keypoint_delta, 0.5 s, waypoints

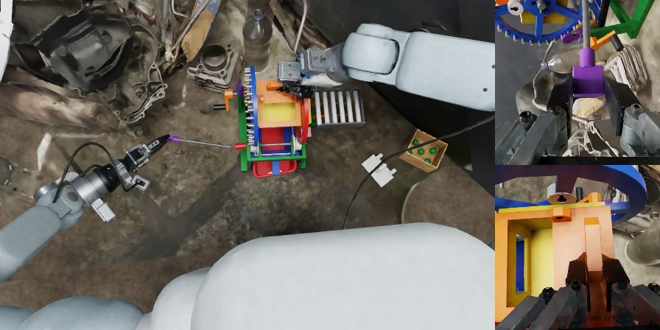R 76 907 396, -48 86 16, -5 -21 98, 10. L -209 975 284, 73 25 63, -28 96 -5, 26. Camera 1194, 0 98 22, 100 0 0

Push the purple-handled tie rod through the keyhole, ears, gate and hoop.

R501505500500498510501502491 L500500500507476501493525498
